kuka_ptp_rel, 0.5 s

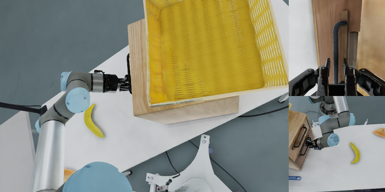R joints 133 -113 -95 -90 52 42, 566 124 145, 14 -70 -70, 13 -69 71, 32. Camera 350 -251 887, 20 43 -88, 9 -90 -42

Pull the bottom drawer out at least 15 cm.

PTP_REL {A1 -0.11, A2 0.04, A3 -0.15, A4 0.24, A5 -0.03, A6 -0.13}
